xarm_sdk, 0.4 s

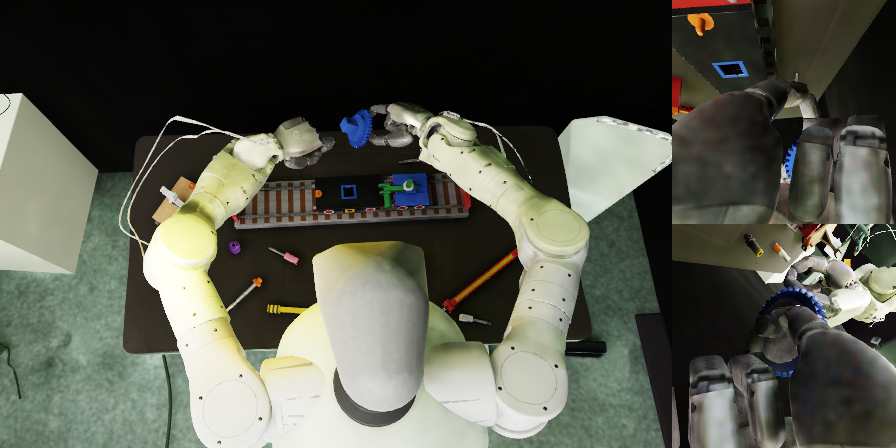R 611 -53 192, 0 81 -58, -100 1 2, 17, tips -29 -84 196, -26 -106 196, -15 -76 99, 4 -80 92, 22 -87 79. L 584 61 142, 14 -39 -91, 64 -66 38, 0, tips -26 100 185, -28 105 185, -12 79 97, 5 80 91, 24 86 80. Camera 3 52 1301, 32 -1 -95, -7 -100 -1
right.set_servo_cartesian([610.6, -52.5, 192.5, 178.3, 54.4, -92.0])
right.set_gripper_position(155)
right.move_thumb(-29.4, -83.7, 196.3)
right.move_index(-26.2, -105.6, 196.3)
right.move_middle(-15.4, -75.6, 99.5)
right.move_ring(3.7, -80.2, 92.2)
right.move_little(22.1, -87.1, 79.0)
left.set_servo_cartesian([584.4, 61.2, 142.3, 157.5, 9.2, 40.4])
left.set_gripper_position(0)
left.move_thumb(-26.0, 100.0, 185.1)
left.move_index(-27.5, 104.6, 185.0)
left.move_middle(-12.2, 79.1, 97.4)
left.move_ring(5.3, 80.3, 91.2)
left.move_little(24.5, 85.6, 80.4)

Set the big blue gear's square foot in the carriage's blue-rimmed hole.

right.set_servo_cartesian([603.0, -49.2, 203.3, 153.6, 64.7, -120.7])
right.set_gripper_position(0)
right.move_thumb(-29.5, -83.3, 196.6)
right.move_index(-26.3, -105.8, 196.4)
left.set_servo_cartesian([584.4, 61.2, 142.3, 157.5, 9.2, 40.3])
left.move_thumb(-25.9, 100.0, 185.1)
left.move_index(-27.5, 104.5, 184.9)
